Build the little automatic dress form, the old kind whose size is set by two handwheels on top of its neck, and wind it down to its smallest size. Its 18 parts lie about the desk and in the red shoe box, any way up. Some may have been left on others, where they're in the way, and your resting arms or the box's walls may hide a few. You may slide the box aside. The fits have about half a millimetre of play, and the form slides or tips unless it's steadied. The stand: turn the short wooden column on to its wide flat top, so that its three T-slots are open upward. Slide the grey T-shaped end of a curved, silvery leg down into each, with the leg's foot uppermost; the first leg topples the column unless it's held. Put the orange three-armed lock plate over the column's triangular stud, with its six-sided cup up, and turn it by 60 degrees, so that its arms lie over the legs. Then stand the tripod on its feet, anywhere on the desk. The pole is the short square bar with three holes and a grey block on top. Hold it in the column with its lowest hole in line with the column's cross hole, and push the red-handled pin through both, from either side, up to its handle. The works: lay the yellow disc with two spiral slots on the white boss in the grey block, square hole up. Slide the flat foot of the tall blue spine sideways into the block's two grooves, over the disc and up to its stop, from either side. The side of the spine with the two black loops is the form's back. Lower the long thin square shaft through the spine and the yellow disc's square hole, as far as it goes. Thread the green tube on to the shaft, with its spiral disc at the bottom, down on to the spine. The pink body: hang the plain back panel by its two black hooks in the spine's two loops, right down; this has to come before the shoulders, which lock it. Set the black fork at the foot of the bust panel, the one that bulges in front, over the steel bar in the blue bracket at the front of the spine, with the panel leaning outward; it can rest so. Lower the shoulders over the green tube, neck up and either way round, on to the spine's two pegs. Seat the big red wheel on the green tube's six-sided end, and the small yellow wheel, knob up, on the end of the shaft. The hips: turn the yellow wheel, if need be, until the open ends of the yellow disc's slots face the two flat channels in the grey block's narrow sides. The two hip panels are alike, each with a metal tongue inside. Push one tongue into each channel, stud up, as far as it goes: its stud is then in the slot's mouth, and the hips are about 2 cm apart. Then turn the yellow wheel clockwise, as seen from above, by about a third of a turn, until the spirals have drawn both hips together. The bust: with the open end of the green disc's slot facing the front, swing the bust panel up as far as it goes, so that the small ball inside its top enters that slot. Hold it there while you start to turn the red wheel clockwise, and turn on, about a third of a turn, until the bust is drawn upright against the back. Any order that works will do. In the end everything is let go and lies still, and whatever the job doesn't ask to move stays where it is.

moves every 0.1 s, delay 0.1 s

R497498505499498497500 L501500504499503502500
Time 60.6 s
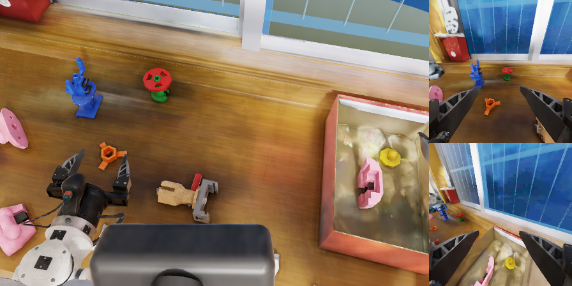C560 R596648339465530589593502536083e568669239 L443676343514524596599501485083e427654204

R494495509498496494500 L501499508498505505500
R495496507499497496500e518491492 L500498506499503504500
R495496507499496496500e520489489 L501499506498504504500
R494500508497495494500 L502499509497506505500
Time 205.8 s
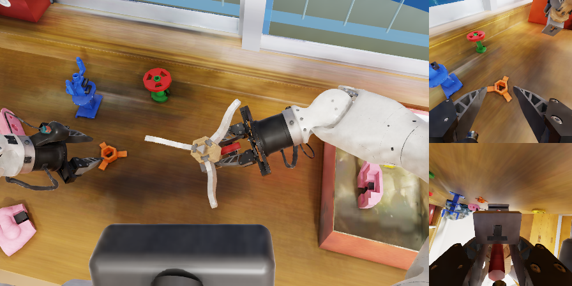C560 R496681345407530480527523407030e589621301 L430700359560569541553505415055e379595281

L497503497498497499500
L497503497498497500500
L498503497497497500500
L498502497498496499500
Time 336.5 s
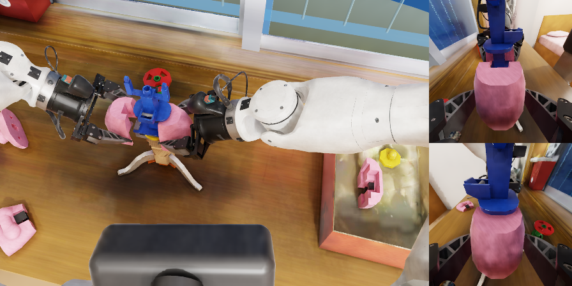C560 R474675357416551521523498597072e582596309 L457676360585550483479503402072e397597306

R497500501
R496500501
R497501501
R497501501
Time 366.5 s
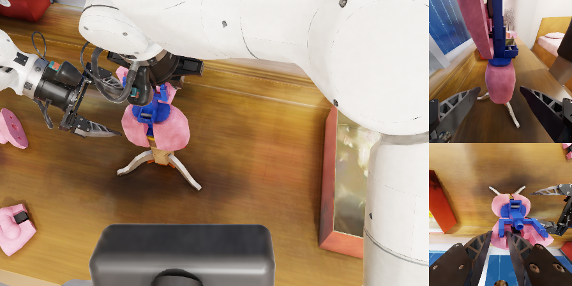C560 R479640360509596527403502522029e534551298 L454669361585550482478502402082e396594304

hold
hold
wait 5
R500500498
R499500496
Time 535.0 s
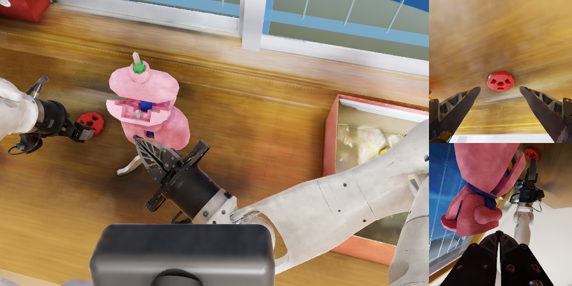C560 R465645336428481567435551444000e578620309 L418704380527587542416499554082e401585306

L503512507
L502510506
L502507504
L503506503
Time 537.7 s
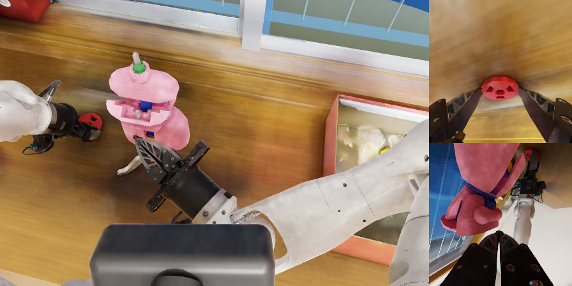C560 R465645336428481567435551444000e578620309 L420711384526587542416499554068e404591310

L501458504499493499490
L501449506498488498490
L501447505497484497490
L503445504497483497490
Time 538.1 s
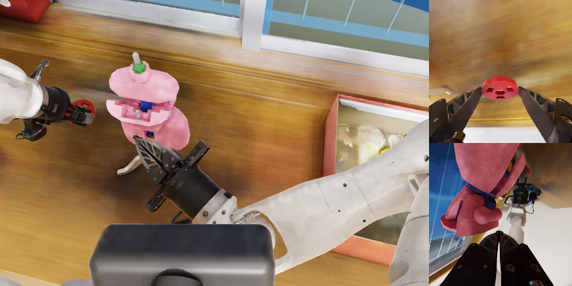C560 R465645336428481567435551444000e578620309 L419695384521588542409502542068e402580305

L505445502497483498490
L508445500498484498490
L511445499498484498490
L516445496498484498490e513466481
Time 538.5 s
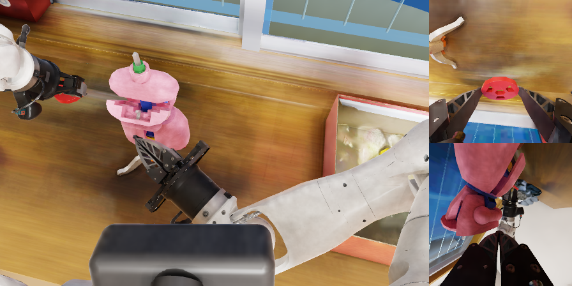C560 R465645336428481567435551444000e578620309 L420674384513590541401507516068e402566296

L519445495498484499490e518465481
L519448491498485501490
L522449490499486501490
L527451487499486501490
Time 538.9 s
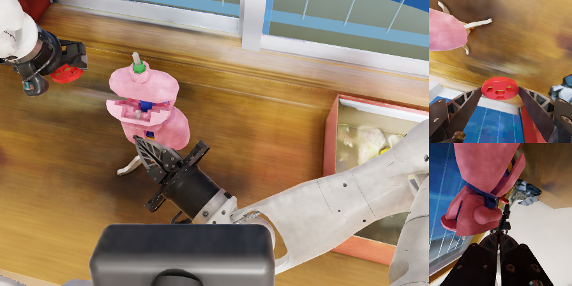C560 R465645336428481567435551444000e578620309 L426652380504592539401509490068e408553288

L528453486500485501490
L530456485501486502490
L531458483501486503490
L534460482501485503490
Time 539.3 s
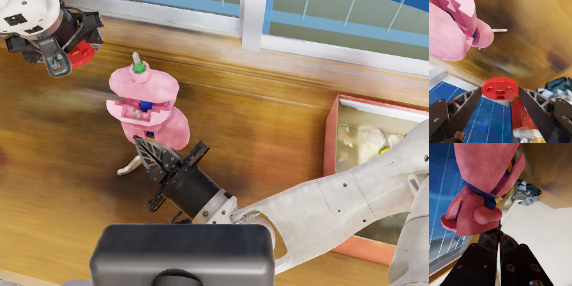C560 R465645336428481567435551444000e578620309 L438634374494592538406507467068e420542280

L535462482501485504490
L537466481502485505490
L538467482504484505490
L532475485505487505490
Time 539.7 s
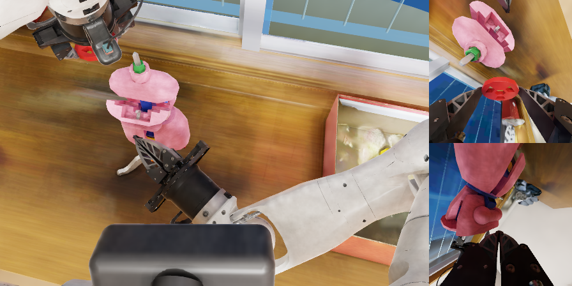C560 R465645336428481567435551444000e578620309 L452620365480591535416503446068e436536272

L523483490504491504490
L517489492503493503490
L514490495503494502490
L512492495502496502490
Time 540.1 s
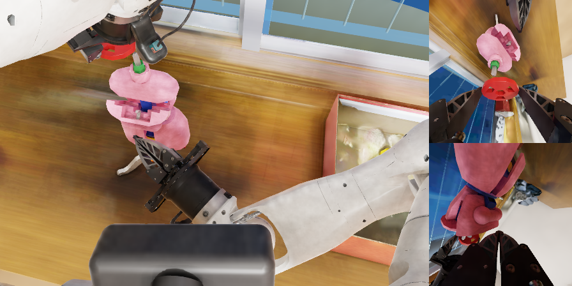C560 R465645336428481567435551444000e578620309 L461615360471589536425502434068e446534268

L510495496502496502490
L509498497502497502490
L508499497501497502490
L508498497501497501490
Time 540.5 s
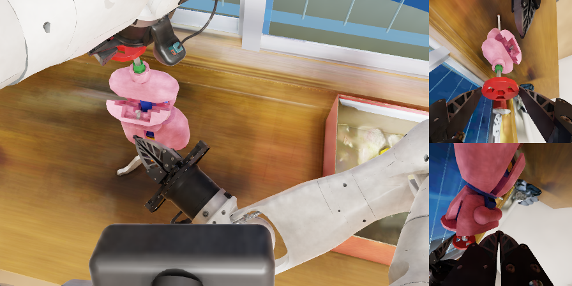C560 R465645336428481567435551444000e578620309 L464614359467587536428502430068e451534267

L508499497502497501490
L507499497502497502490
L505499497
L503498499
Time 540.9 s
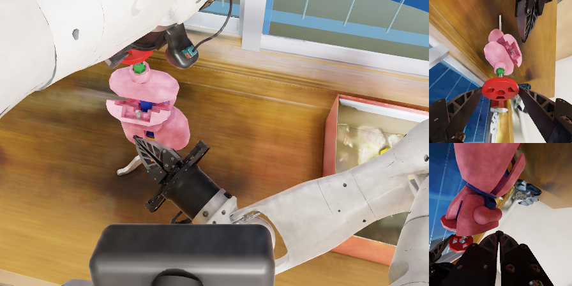C560 R465645336428481567435551444000e578620309 L467614358464586536431502427068e454535267

L501498500
L501498500
L501499499
hold
hold
L501499500
L501499500
L501499500
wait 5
L501501499
L501502499499499500490
L500504499498497500490
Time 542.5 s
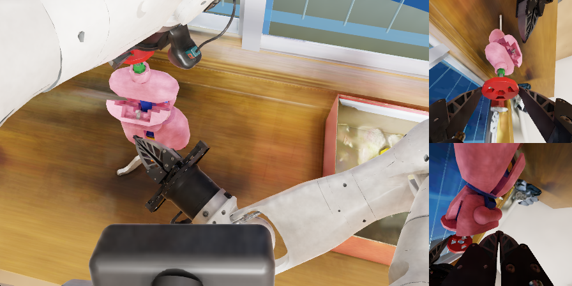C560 R465645336428481567435551444000e578620309 L467613358463586536432502427068e455535267

L499505500498496500490
L499506500
L499506500
L500504500
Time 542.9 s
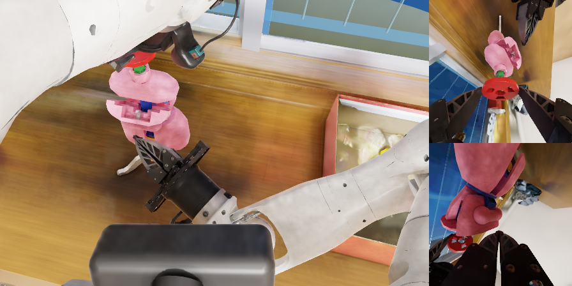C560 R465645336428481567435551444000e578620309 L467615357462586533434500425068e456535269

L500503500e496500504
Le495500504
hold
hold
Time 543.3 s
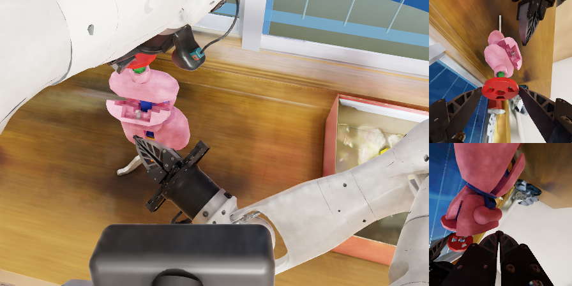C560 R465645336428481567435551444000e578620309 L468616357462586533434500425068e455535270

hold
L498501500
L498502499
L499504499
L499504500
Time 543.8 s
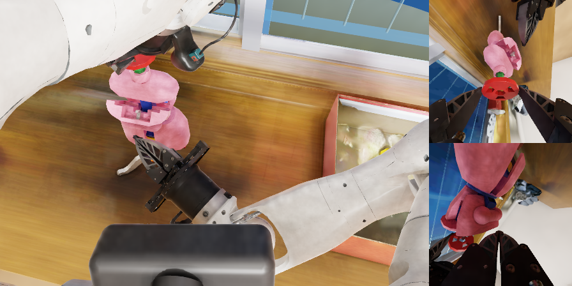C560 R465645336428481567435551444000e578620309 L467616357462586533434500424068e455535270

L500505500
L499506500
L499507500
L499508500
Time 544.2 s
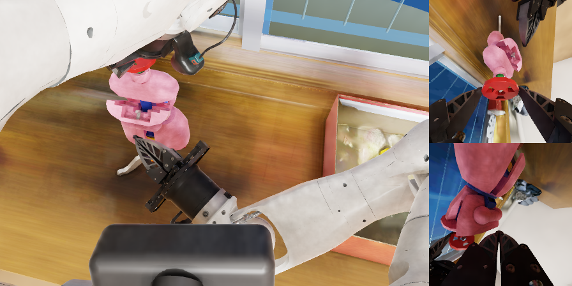C560 R465645336428481567435551444000e578620309 L467618357462586533434500425068e455536271

L500507501
L500507500e497501506
L500507500e496501506
L500507500
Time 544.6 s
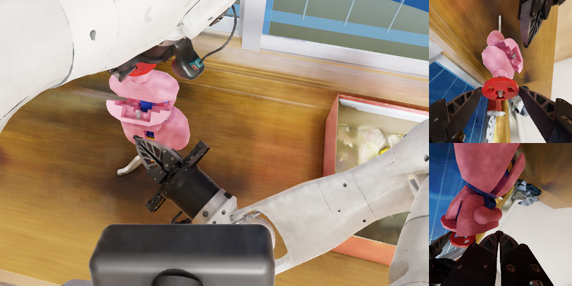C560 R465645336428481567435551444000e578620309 L467621357462586533435500424068e454536272

L500503500
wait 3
L500501500
L500502501
L500503501500501501490
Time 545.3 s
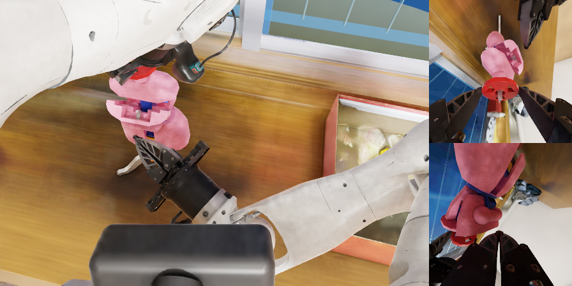C560 R465645336428481567435551444000e578620309 L467622357462586533434500424068e454536273

L500504500
L500506499
L500507500
L500507500
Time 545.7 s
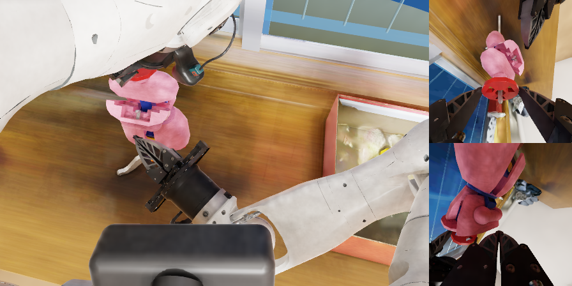C560 R465645336428481567435551444000e578620309 L467624357462586533434500425068e454536273

L500507500
L500507500
L500507500
L500505499
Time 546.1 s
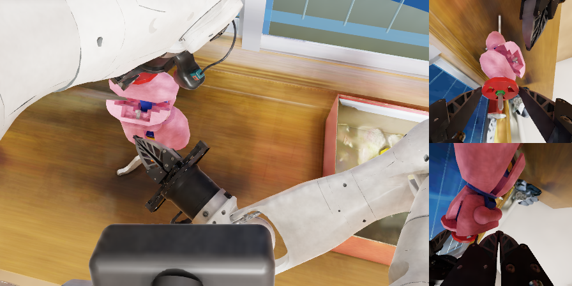C560 R465645336428481567435551444000e578620309 L467625358462586534434500425068e455537274

L500500500500500500490
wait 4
R500500502
R501500503
R501500504
R502499505
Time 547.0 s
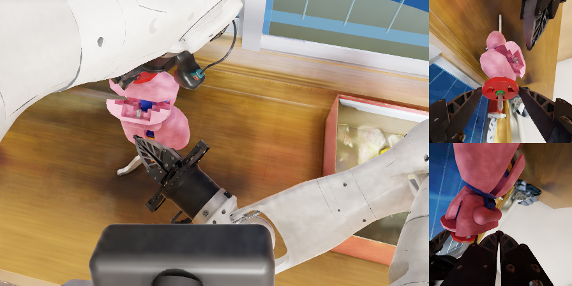C560 R465646336428481567435551444000e578620309 L467625358462586534434500425068e455537274

R502499506
R502498506499501500500
R502498505
R502498504
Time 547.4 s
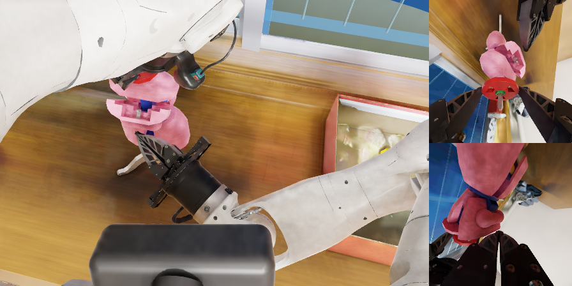C560 R466646338428482568434550444000e579619309 L467625358462586534434500425068e455537274

R502498505
R502498506
R502498505
R502499505
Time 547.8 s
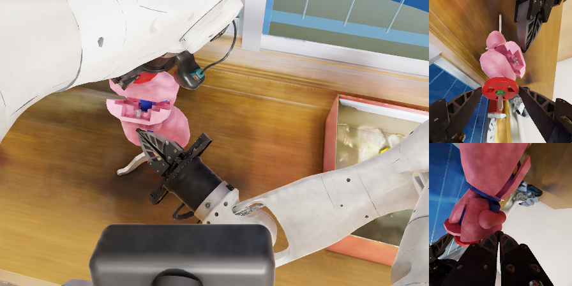C560 R466645339428482568434550444000e580618309 L467625358462586534434500425068e455537274

R501499505
R501498505500500499500
R502497505
R502496505
